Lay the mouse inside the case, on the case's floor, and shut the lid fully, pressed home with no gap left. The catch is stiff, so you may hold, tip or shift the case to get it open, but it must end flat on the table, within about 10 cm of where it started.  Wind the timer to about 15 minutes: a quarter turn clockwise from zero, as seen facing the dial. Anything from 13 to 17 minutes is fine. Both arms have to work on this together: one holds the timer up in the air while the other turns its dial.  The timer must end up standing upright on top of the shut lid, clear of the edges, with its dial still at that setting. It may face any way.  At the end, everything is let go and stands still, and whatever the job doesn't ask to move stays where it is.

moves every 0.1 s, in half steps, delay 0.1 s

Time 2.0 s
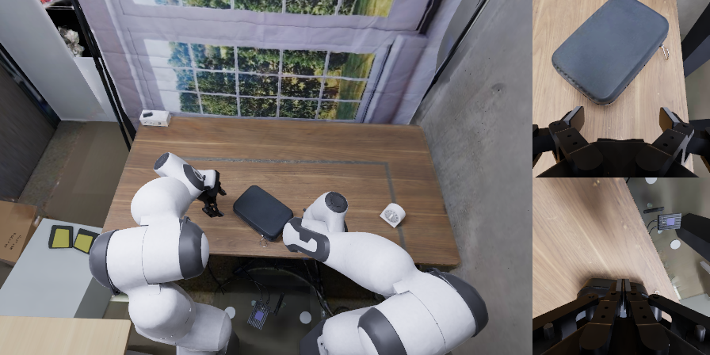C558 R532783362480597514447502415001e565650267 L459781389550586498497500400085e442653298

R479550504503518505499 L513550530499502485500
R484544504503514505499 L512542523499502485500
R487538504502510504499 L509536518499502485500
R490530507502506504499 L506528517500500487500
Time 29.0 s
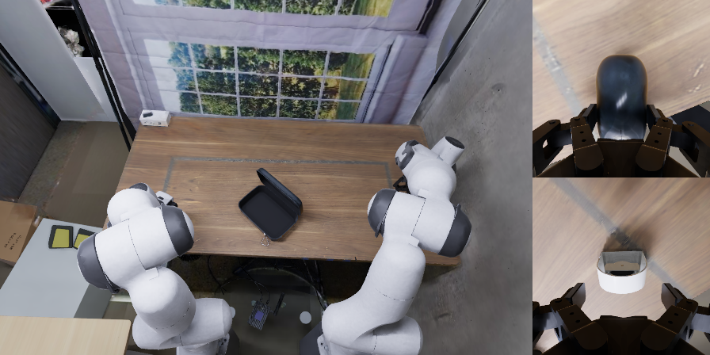C558 R639787394481597483566500425085e586669322 L400802369502600499590498455056e434654301

L589438512504462494490
L594456509504464494490
L598474504502464495490
L598480504501464493490
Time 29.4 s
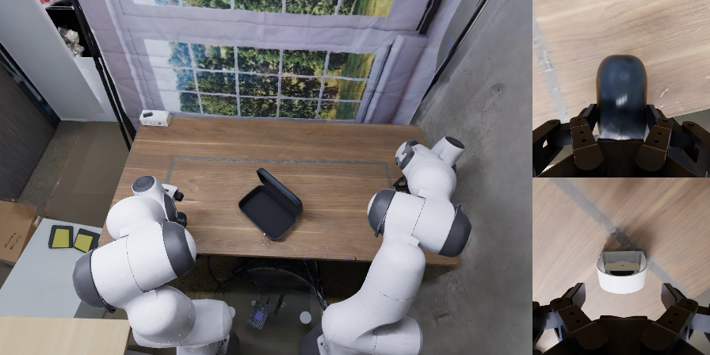C558 R639787394481597483566500425085e586669322 L411793372505600501596495473056e437651291

L595484506501466493490
L597482510501464493490
L599480511503462492490
L598480512503462492490
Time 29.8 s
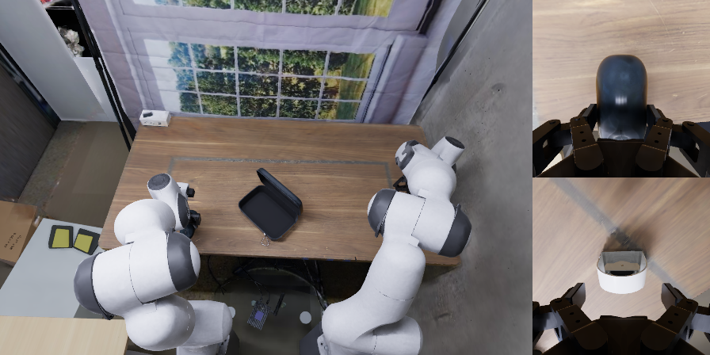C558 R639787394481597483566500425085e586669322 L425791373506600501599494490056e439651287

L599480511502462490490
L600480512502462490490
L598480512502464490490
L598480512502462490490
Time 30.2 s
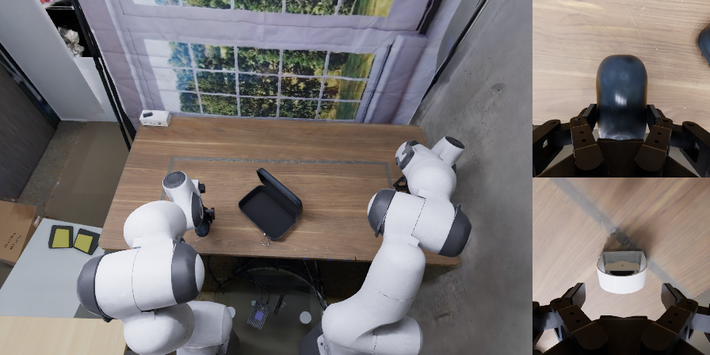C558 R639787394481597483566500425085e586669322 L439788375509600503599491508056e441650284

L599480511502462490490
L597480510503462492490
L598480512503462492490
L598480513503462492490
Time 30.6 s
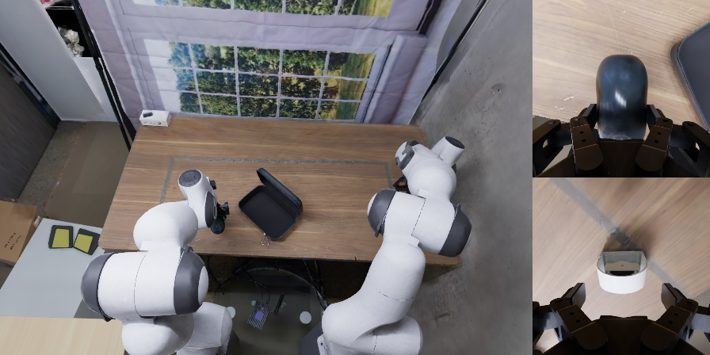C558 R639787394481597483566500425085e586669322 L453785376511599505596488526056e443650282

L596480517503464492490
L598482520503462492490
L599486524504462491490
L596488526504464491490
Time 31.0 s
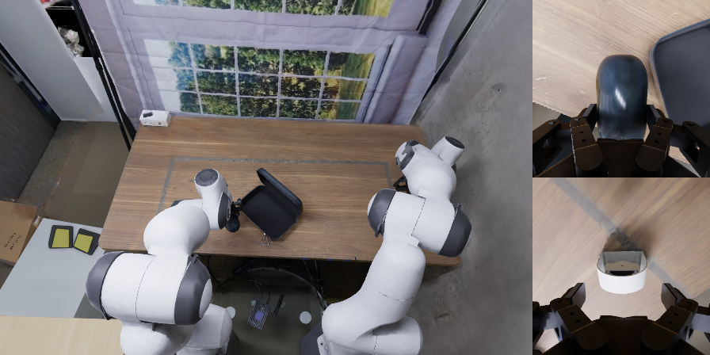C558 R639787394481597483566500425085e586669322 L466783376511599507590487542056e445650280

L572494524504472491490
L562502525504476491490
L553508525503478492490
L550514524503480492490
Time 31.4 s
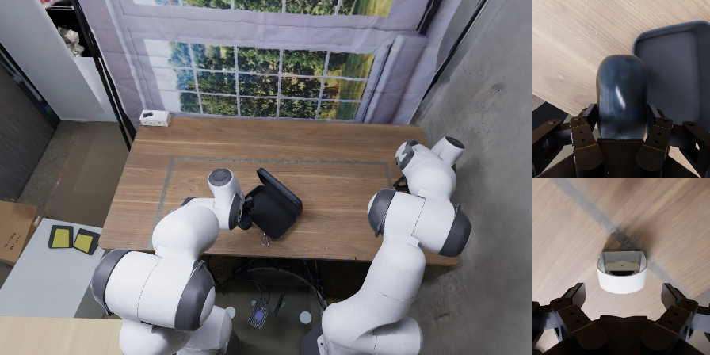C558 R639787394481597483566500425085e586669322 L476781377512599509583485554056e447650280

L550516524504482494490
L547516523504486494490
L543514523504488494490
L538514523504490494490
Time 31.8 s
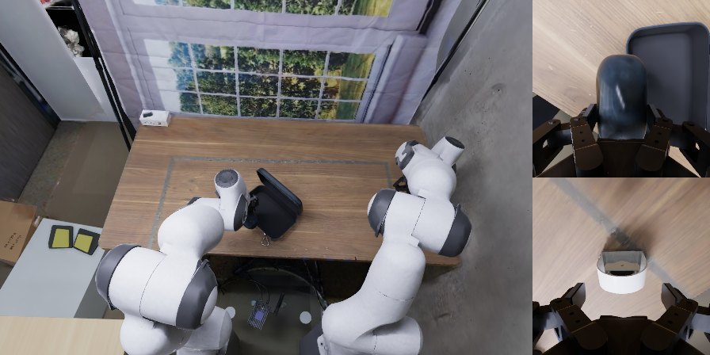C558 R639787394481597483566500425085e586669322 L481781378512599510578484560056e448650281

L537512524504490494490
L536512522502490495490
L535512521502490495490
L530512521502492495490
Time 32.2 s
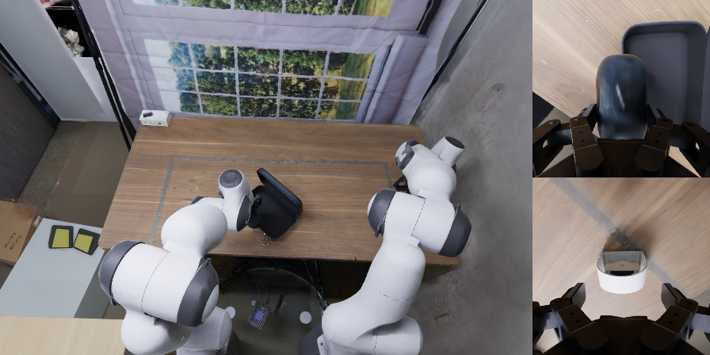C558 R639787394481597483566500425085e586669322 L484782378513599511576484563056e449650283

L523512520504496494490
L519510520504498496490
L516510519504498496490
L516510519
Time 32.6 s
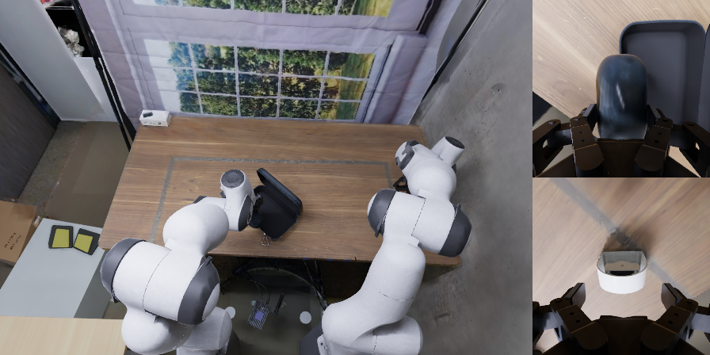C558 R639787394481597483566500425085e586669322 L485782378513599511575483564056e449650284

L518510518
L517510516
L517510516
L517508516
L517508516
L517508516
L517508516
L517508516
L514510515
L510508511
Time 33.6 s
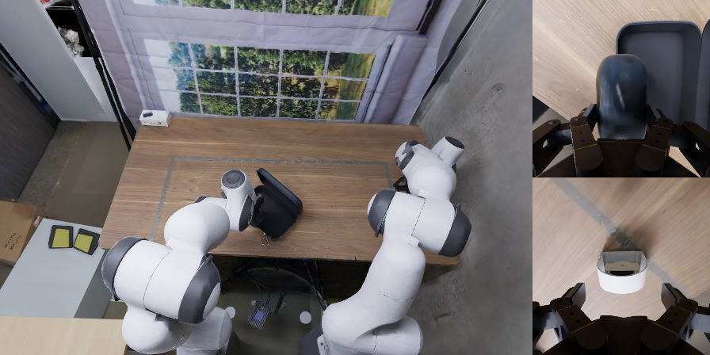C558 R639787394481597483566500425085e586669322 L486782379514598512574482564056e450650285

L504506509
L501502506
L498500505
L497498504
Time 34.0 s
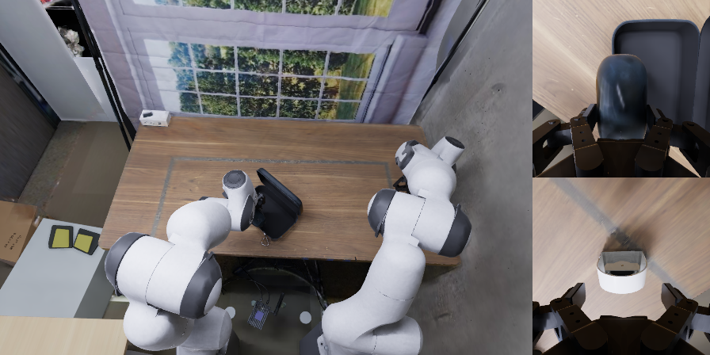C558 R639787394481597483566500425085e586669322 L487783380514598512574481565056e450651286

L497498504
L497498504
L497498504
hold
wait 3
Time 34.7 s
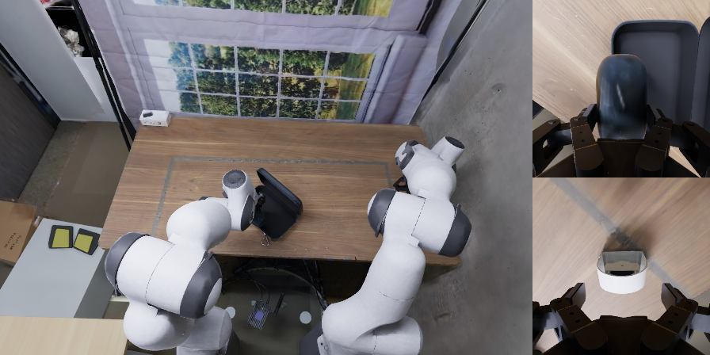C558 R639787394481597483566500425085e586669322 L487783381515598513573481565056e450651287

hold
hold
hold
hold
